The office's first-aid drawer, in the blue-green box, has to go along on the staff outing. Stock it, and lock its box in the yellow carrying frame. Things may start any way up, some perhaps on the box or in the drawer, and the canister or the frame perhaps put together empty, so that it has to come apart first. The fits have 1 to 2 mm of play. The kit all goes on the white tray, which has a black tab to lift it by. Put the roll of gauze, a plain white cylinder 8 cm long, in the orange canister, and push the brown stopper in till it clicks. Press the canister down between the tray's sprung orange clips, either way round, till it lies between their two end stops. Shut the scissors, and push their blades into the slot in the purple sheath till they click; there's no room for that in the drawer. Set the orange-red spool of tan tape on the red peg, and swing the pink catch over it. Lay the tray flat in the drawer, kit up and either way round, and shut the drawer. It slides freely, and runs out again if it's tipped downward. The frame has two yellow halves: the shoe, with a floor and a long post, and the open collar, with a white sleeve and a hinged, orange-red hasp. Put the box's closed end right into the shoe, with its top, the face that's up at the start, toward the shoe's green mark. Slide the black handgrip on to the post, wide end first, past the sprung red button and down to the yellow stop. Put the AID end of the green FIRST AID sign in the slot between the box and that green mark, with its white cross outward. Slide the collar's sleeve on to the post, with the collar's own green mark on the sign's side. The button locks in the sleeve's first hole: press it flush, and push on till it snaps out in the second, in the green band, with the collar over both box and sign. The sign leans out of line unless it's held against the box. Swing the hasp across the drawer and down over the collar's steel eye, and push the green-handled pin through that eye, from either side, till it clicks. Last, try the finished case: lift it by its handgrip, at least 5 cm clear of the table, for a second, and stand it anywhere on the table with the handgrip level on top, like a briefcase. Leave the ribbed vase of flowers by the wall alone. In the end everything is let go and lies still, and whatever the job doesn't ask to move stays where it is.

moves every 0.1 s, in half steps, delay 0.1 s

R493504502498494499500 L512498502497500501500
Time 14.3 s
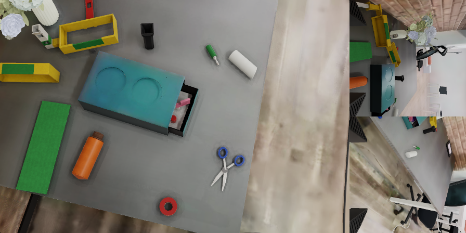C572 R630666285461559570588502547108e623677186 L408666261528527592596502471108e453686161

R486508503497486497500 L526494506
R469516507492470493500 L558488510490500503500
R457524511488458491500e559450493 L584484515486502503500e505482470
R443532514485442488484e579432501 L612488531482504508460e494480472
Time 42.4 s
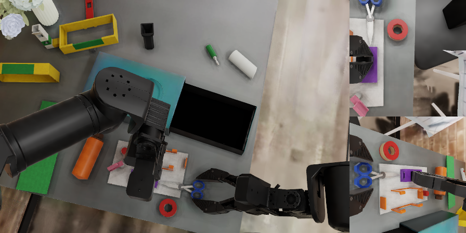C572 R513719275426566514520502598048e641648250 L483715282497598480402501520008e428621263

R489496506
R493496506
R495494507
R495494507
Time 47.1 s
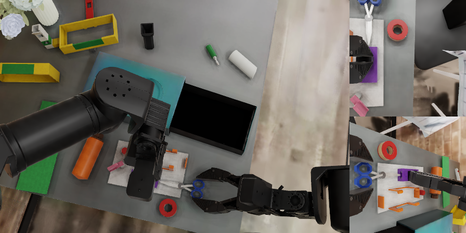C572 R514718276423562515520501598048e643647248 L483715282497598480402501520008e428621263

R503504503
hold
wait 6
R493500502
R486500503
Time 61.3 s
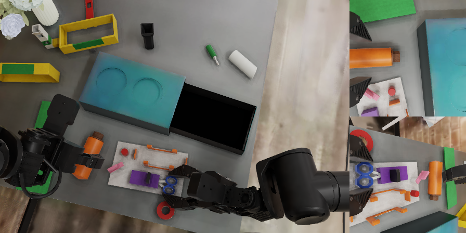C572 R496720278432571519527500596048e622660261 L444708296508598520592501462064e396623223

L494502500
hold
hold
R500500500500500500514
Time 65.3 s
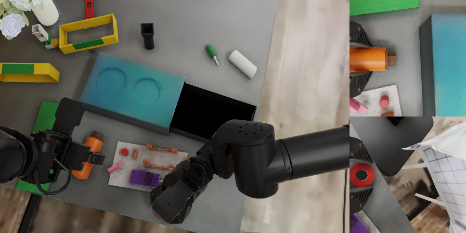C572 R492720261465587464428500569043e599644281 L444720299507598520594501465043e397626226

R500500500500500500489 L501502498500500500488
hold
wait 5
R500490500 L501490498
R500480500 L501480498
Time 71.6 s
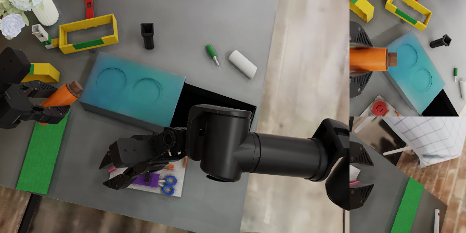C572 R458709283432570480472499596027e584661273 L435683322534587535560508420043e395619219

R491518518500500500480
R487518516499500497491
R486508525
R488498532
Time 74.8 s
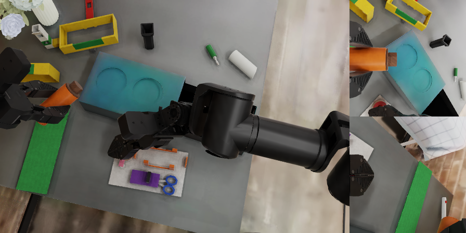C572 R461712297432571480472499596000e584658275 L435683322534587535560508420043e395619219

R502504494
R500504496
R500504496
R500502496
R500502496
R500504496
R500504496
R499502497
R499502497
R500502496
R500502496
R500504496
R499504497
R499502497
R500502496
R500502496
R500504496
R499504497
R499502497
R500502496
R498502495
R500502496
R500502496
R500502496
R497492497
R495480496
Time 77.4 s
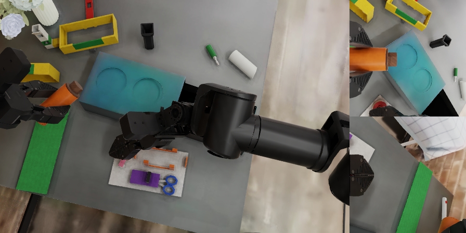C572 R462712297432571480472500596000e585658275 L435683322534587535560508420043e395619219

R509454510503498503540
R522430521507496505540
R561428547512496509539 L512500502502502501490
R590430561514494514521 L522500504503506499490
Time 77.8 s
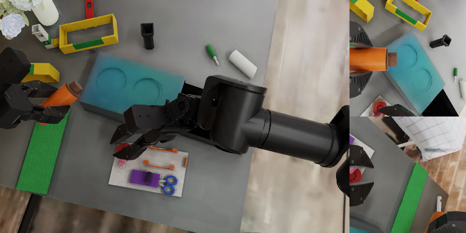C572 R466703299431569481470497595031e590655277 L435683322534587535560509421043e395619219

R608438570514500514509 L555500506506516496490
R606434565513504516500 L580502510510522495490
R603432559511506517500e592498463 L608502510513528494490
R606438558511510517500e586502456 L624502512513532494490
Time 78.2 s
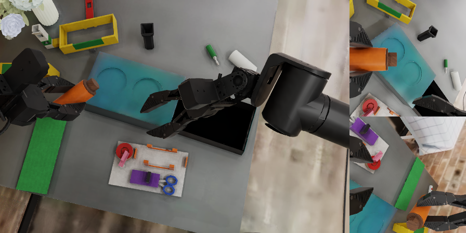C572 R487689312423563487471484594045e610650274 L447683324540584537551513415043e396619222

R605438556510514519500 L632504513513534494490
R608438555510514519500 L632504515516534493490
R591446548509514516500 L628504513516532493490
R577454539507514516500 L623504514516532493490
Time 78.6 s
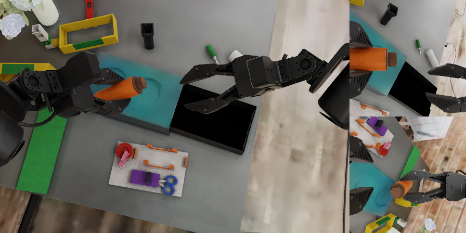C572 R508676324415553498482474595045e627649265 L474682328553577535530522407043e400620232

R551470524505510510500e529504468 L606504513513528494490
R535484516502506505500e517508479 L590504511510522495490
R512492502 L558502510508514497490
L536502506503510497490
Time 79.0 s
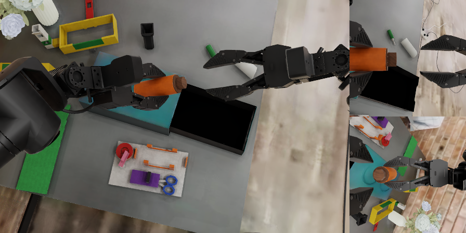C572 R517670329412547505490470595045e633649259 L495682330562572531513530405043e406622242

L514502503
L506502500
hold
hold
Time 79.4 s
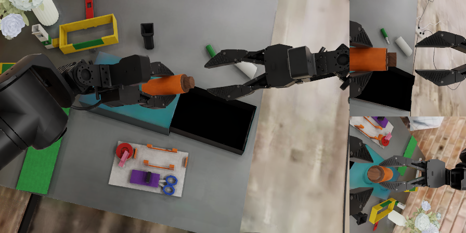C572 R518670329412547505490470595045e633649259 L498682331563571530511530405043e407622244

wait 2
R492506499
R483512500501500503500
R472520500
R464526499
R461524500
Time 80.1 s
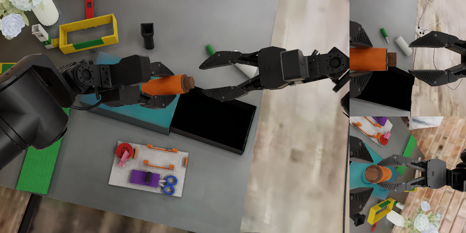C572 R514672329411546506490470595045e631651260 L498683331564571530511530405043e407623244

R465520501
R471514502
R478508502
R489504502502500501468
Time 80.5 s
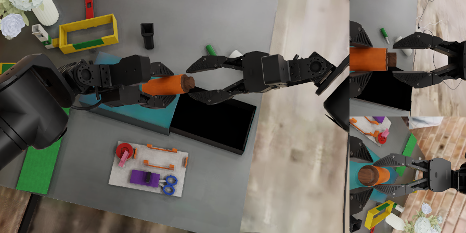C572 R508676329411546505490470595045e627653262 L498683331564571530511530405043e407623244

R495500502502500501468
R499500502500500500475
R497500501500500500488
R497500501500500500488
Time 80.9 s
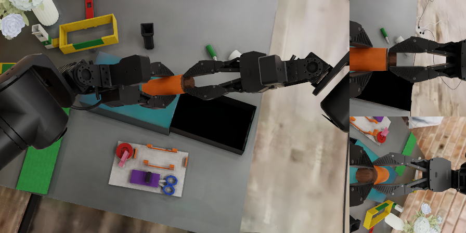C572 R507676329411545505490470595026e626654262 L498683331563571530511530405043e407623244

R499500502500500500488
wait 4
R504498500
R509496499
R515492499
R517492500
R521492502 L496502500
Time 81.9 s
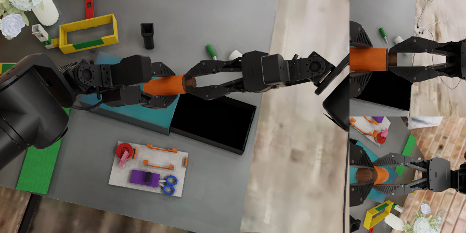C572 R508675329411545505490470595026e627653262 L499682330564571530510530405043e408623244

R523490502 L493504502
R525488501 L493504502
R523490496 L497502501
R523490496 L497502501
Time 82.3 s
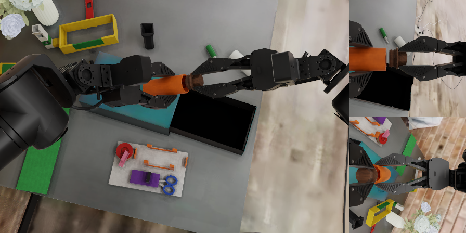C572 R512673329411545505490470595026e630652260 L498682331564571530510530405043e407623244

R522490498
R513492499
R505496498
hold
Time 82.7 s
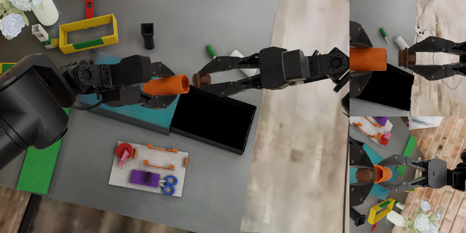C572 R515672329411545506491470595026e632650259 L498682331564571530510530405043e407623244

hold
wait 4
R502500507500500494490
R503500514499498487490
R506502530498494471490
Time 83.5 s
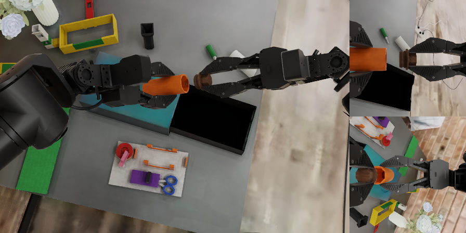C572 R516673329413549505489471595026e631649261 L498682331564571530511530405043e407623244

R511512543497492458490
R514530557496492443490
R518554563494494433490
R516572558495498429490
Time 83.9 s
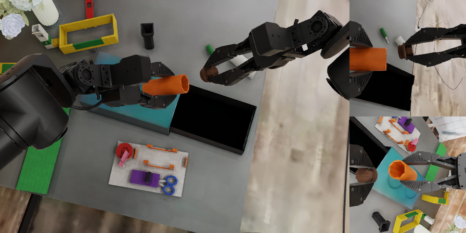C572 R520678336431572499477480595026e623643271 L498682331564571530511530405043e407623244

R520586555498502426490e374460560
R521602547504502429490e372480543
R517612539506504434490
R515594523504504457490
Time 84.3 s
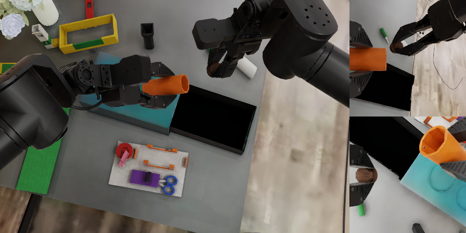C572 R526700349482598498472496596026e597635284 L498682331564571530511530405043e407623244

R506568511502502477490
R507540509502502490490
R498526499
R499510502
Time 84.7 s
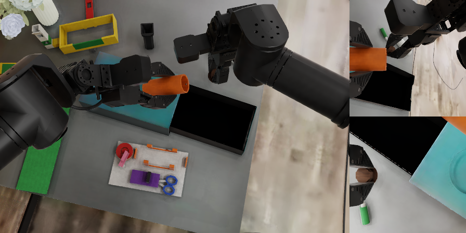C572 R528712351497600499473500596026e585636285 L498682331564571530511530405043e407623244

R500504500
hold
hold
R499512502
R499522502
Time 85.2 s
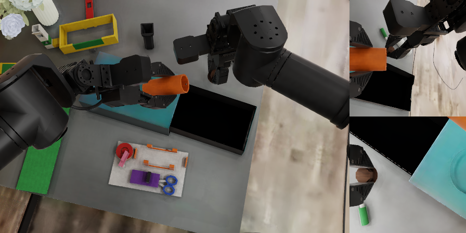C572 R528713351497600500473500596026e585637285 L498682331564571530511530405043e407623244

R500528500
R498526499
R498516499500498500515
R498506499500498500515
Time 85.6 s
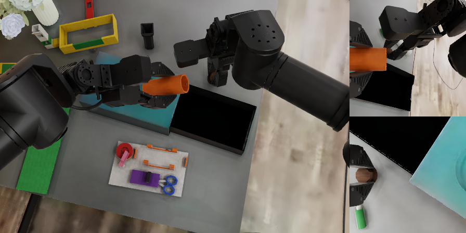C572 R528718351498600500473500596026e584639284 L498682331564571530511530405043e407623244

R500500500500500500513
R500500500500500500506
hold
hold
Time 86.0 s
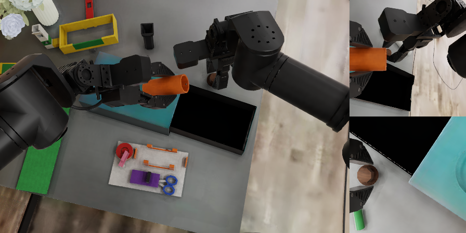C572 R528718351497600500472500596040e584639284 L498682331564571530511530405043e407623244

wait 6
R500488500
R500476500
R503448503501502503500
R507426505502504505500
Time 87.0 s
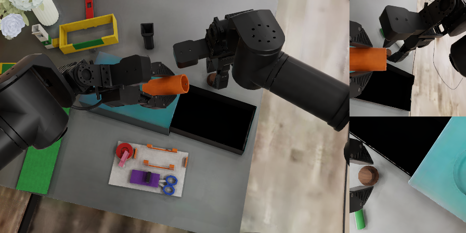C572 R528716350497600499472500596040e586638284 L498682331564571530511530405043e407623244

R524428505509520527516
R540440503514534546516
R563470497515540555512
R557486490515540560505
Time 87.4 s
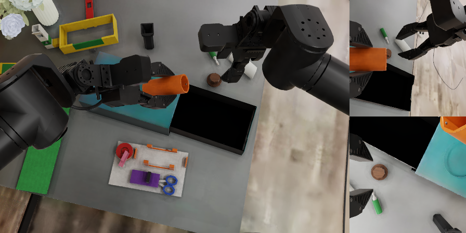C572 R533702352475596510491488599053e604640280 L498682331564571530511530405043e407623244

R561504487511542560500
R562512490511542560500
R565526489512542558500e574596359
R570536486512544558500e550594348
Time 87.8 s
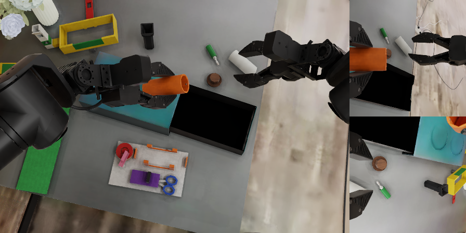C572 R543701352442574533528480594055e627656258 L498682331564571530511530405043e407623244

R567552483511544560500
R570562484510542557500
R560572483506536550500
R552574488505532543500
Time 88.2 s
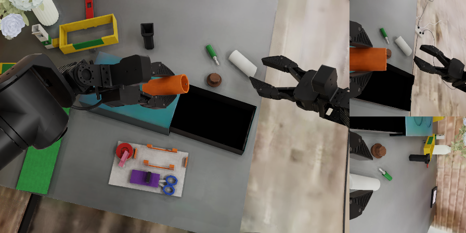C572 R555707351430540559560489579055e632672232 L498682331564571530511530405043e407623244

R533554491502522529500
R522538493500514517500
R510510502502506507500
R504508500
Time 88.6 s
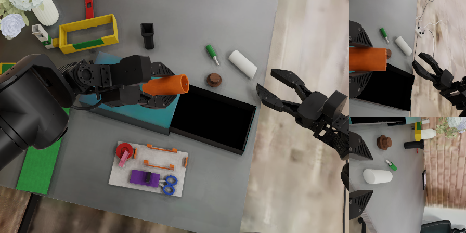C572 R561716350433526569571499570055e625680221 L498682331564571530511530405043e407623244

Re491506496
Re491506496
hold
hold
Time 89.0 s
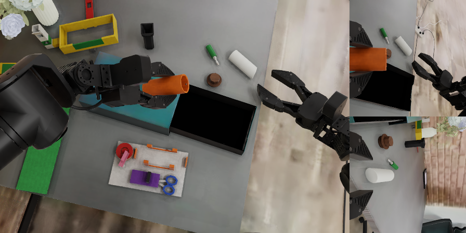C572 R562717350433526570572500569055e624681221 L498682331564571530511530405043e407623244

hold
R490504509
R484508519
R471510532
R463510539
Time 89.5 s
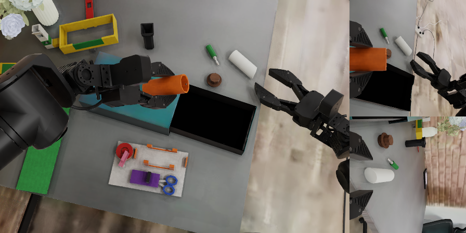C572 R560718352433526569572500569055e622682223 L498682331564571530511530405043e407623244

R465508534
R474504528
R487502516501500503465
R495496507501500503465
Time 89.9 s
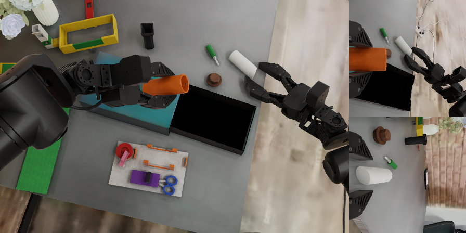C572 R554720358433526569572500570052e617684228 L498682331564571530511530405043e407623244

R499500502500500500473
R499498502500500500488
R499498502500500500488
R499498502500500500488
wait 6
R502488501
R502476501
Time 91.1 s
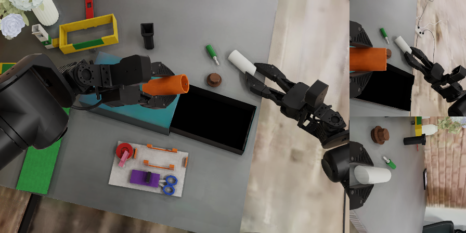C572 R553720358433526569572501570033e617683229 L498682331564571530511530405043e407623244

R491446490503492493490
R481426478503484486490
R459402456508466475490
R440398438509452467490
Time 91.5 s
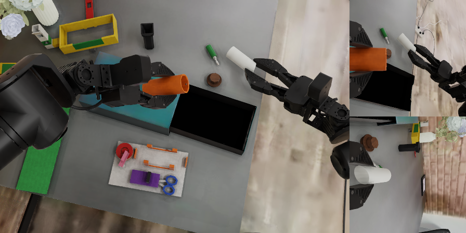C572 R550708355428530563565495576033e623679231 L498682331564571530511530405043e407623244

R434388438510450463490e546444552
R436390439511450461490e530442567
R435386441512450464490
R437386441512450464490
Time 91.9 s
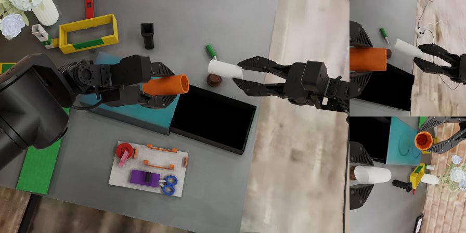C572 R538691342421546540534480592033e631669239 L498682331564571530511530405043e407623244

R444400450510456468490
R452412462510464474490
R468442477507476483490
R477460487506486490490
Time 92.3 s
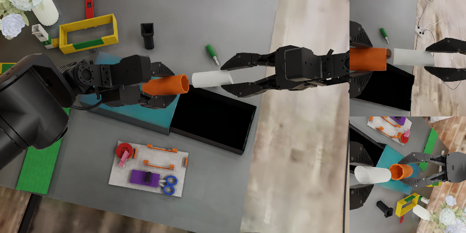C572 R526671330425564516496471596033e631655257 L498682331564571530511530405043e407623244

R490484494502494494490
R494492498e492506503
Re494510498
hold
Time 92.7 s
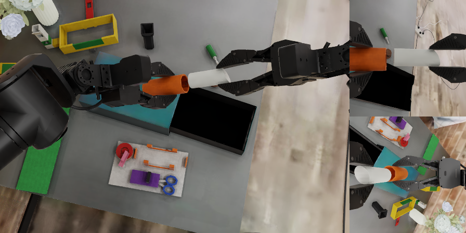C572 R525667329427566514490469595033e629653261 L498682331564571530511530405043e407623244

hold
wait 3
R494504498
R488506498501500503490
R486508499
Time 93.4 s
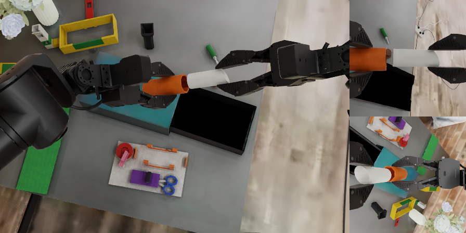C572 R524667329426566514491469595033e628654261 L498682331564571530511530405043e407623244

R486510499
R483508500
R483510500
R486508503
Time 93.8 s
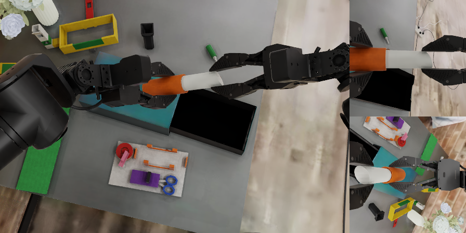C572 R521669328426565514491469595033e626655261 L498682331564571530511530405043e407623244

R488506504
R492502503
hold
hold
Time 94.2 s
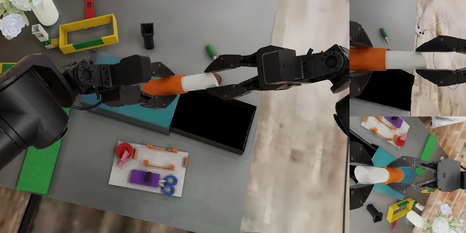C572 R519670328426565514490469595033e625656262 L498682331564571530511530405043e407623244

hold
R489506502
R478512502
R465520501
